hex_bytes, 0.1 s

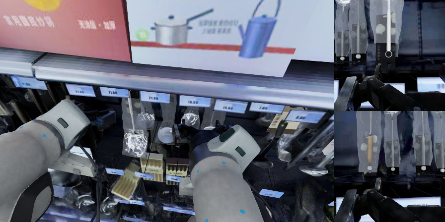R 92 391 368, 3 36 93, -100 0 3, 88. L -199 379 414, 17 40 90, -98 1 18, 87. Camera 1605, 0 69 73, 100 0 0

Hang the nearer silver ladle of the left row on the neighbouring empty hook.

80080080080080080000081C7EA80F80080080009A
